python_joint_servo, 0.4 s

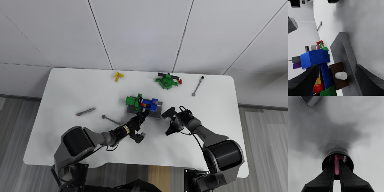R joints 22 102 -47 -3 38 -16, 259 -207 26, 0 -1 -100, 64 -77 0, 7. L joints -50 119 -37 -5 -52 93, 302 -30 61, 63 -64 -43, -27 33 -90, 70. Camera 58 -45 958, 38 3 -92, 5 -100 -1
right.servo_j([0.387, 1.785, -0.815, -0.052, 0.671, -0.286])
right.gripper.move(0.007)
left.servo_j([-0.866, 2.076, -0.652, -0.087, -0.913, 1.631])
left.gripper.move(0.070)

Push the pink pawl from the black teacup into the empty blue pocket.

right.servo_j([0.388, 1.718, -0.853, -0.046, 0.773, -0.293])
right.gripper.move(0.000)
